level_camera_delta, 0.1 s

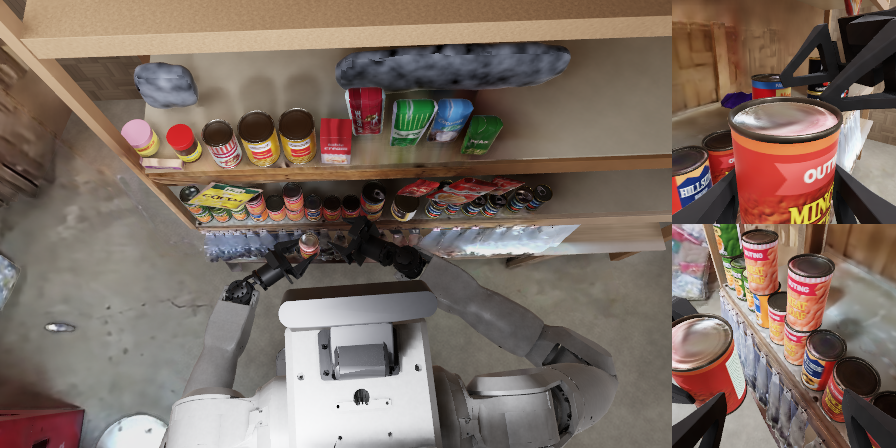R 5 1178 353, -79 37 48, 52 0 85, 71. L -78 1215 322, 82 -7 56, 56 -1 -83, 53. Camera 1346, 0 95 30, 100 0 0

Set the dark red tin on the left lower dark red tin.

R497477475499499499501 L501498499501501500489
